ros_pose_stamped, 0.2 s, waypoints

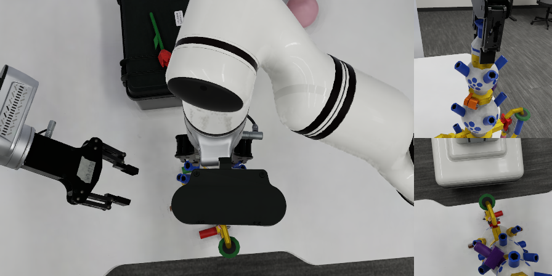R 312 12 337, 2 0 -100, 7 100 0, 40. L 295 138 276, -26 -80 -54, -96 26 9, 40. Camera 160 27 977, 27 -1 -96, -5 -100 0
right_pose: {position: {x: 0.3116, y: 0.0120, z: 0.3371}, orientation: {x: 0.034, y: 0.999, z: -0.002, w: 0.010}}
right_gripper: {position: 0.0403}
left_pose: {position: {x: 0.2947, y: 0.1379, z: 0.2762}, orientation: {x: 0.551, y: -0.681, z: 0.262, w: 0.405}}
left_gripper: {position: 0.0401}

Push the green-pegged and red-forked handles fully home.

right_pose: {position: {x: 0.3119, y: 0.0124, z: 0.3571}, orientation: {x: 0.034, y: 0.999, z: -0.001, w: 0.011}}
right_gripper: {position: 0.0409}
left_pose: {position: {x: 0.2946, y: 0.1378, z: 0.2762}, orientation: {x: 0.551, y: -0.681, z: 0.262, w: 0.405}}
left_gripper: {position: 0.0410}
